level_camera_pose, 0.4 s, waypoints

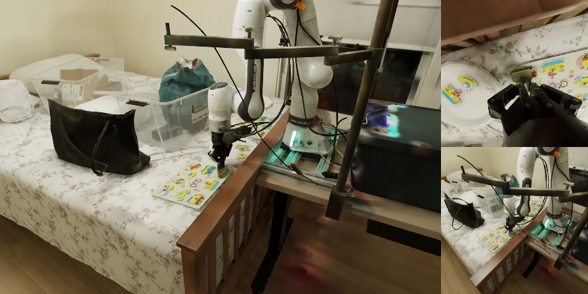R 3 667 1026, 3 100 -4, -66 -1 -75, 12. Camera 718, 0 49 87, 100 0 0
R501667506503600496434499425012

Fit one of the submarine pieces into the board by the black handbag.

R502668507504600496433500426000
